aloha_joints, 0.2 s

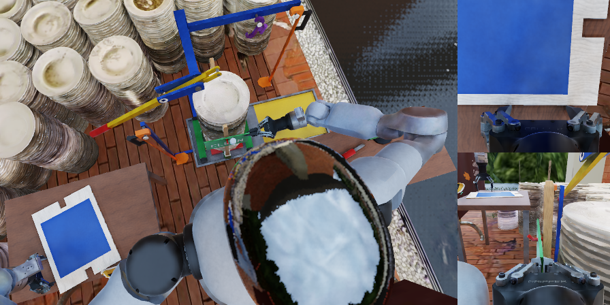R joints -23 30 -56 82 46 35 -42, 332 -99 474, 7 95 -29, 100 -7 2, 5. L joints 150 -32 -88 -83 17 -18 52, 35 742 476, -4 13 -99, -97 -23 1, 89. Camera 50 58 1474, 22 -6 -97, -28 -96 0
[2.611, -0.559, -1.535, -1.442, 0.294, -0.311, 0.902, 0.86, -0.399, 0.528, -0.985, 1.434, 0.808, 0.617, -0.725, 0.05]

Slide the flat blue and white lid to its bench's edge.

[2.610, -0.604, -1.544, -1.533, 0.242, -0.237, 0.943, 0.85, -0.445, 0.532, -0.923, 1.432, 0.791, 0.602, -0.742, 0.00]
